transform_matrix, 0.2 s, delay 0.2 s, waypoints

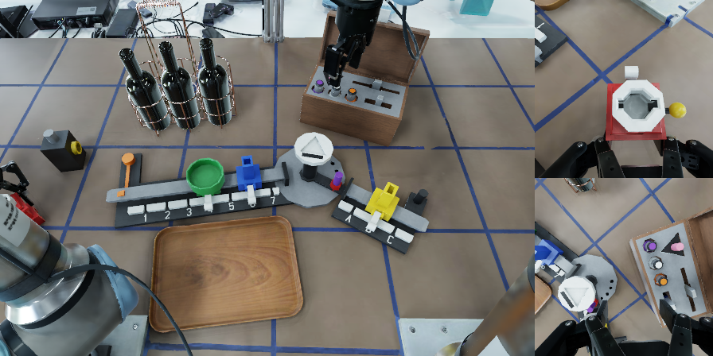R 570 -148 229, -1 -1 -100, 78 -63 0, 72. L 341 589 29, -31 -34 -89, -74 67 0, 57. Camera 4 6 702, 54 1 -84, 1 -100 -1
right matrix: 0.628 0.778 -0.006 0.570 0.778 -0.628 -0.010 -0.148 -0.011 0.002 -1.000 0.229; gripper: 0.072
left matrix: -0.596 -0.742 -0.308 0.341 -0.659 0.671 -0.341 0.589 0.460 0.000 -0.888 0.029; gripper: 0.057

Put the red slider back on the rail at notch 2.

right matrix: 0.630 0.776 -0.003 0.569 0.776 -0.630 -0.007 -0.148 -0.007 0.002 -1.000 0.229
left matrix: -0.595 -0.743 -0.305 0.343 -0.661 0.669 -0.341 0.586 0.457 -0.001 -0.889 0.078; gripper: 0.016
